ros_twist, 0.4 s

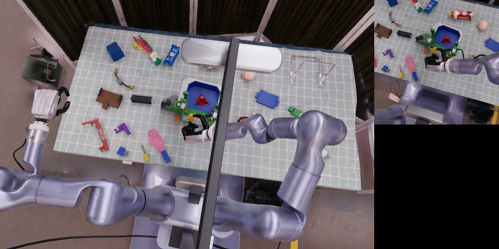R 333 38 207, 87 17 -45, -48 41 -77, 26, tips -27 95 110, -47 116 136, -41 79 80, -55 82 68, -71 77 58. L 320 500 281, 50 -42 -76, 85 6 52, 18, tips 8 102 117, 30 115 146, 33 77 94, 46 80 80, 63 78 73. Camera 20 15 1177, 28 4 -96, 14 -99 0

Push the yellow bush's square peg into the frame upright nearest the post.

right_twist: {linear: {x: -0.004, y: 0.014, z: -0.069}, angular: {x: -0.40, y: -0.58, z: 0.11}}
right_gripper: {position: 0.004}
right_thumb: {thumb_x: 0.000, thumb_y: 0.000, thumb_z: 0.000}
right_index: {index_x: 0.000, index_y: 0.000, index_z: 0.000}
right_middle: {middle_x: 0.000, middle_y: 0.000, middle_z: 0.000}
right_ring: {ring_x: 0.000, ring_y: 0.000, ring_z: 0.000}
right_little: {little_x: 0.000, little_y: 0.000, little_z: 0.000}
left_twist: {linear: {x: 0.000, y: 0.000, z: 0.000}, angular: {x: 0.00, y: 0.00, z: 0.00}}
left_gripper: {position: 0.025}
left_thumb: {thumb_x: 0.000, thumb_y: 0.000, thumb_z: 0.000}
left_index: {index_x: 0.000, index_y: 0.000, index_z: 0.000}
left_middle: {middle_x: 0.000, middle_y: 0.000, middle_z: 0.000}
left_ring: {ring_x: 0.000, ring_y: 0.000, ring_z: 0.000}
left_little: {little_x: 0.000, little_y: 0.000, little_z: 0.000}
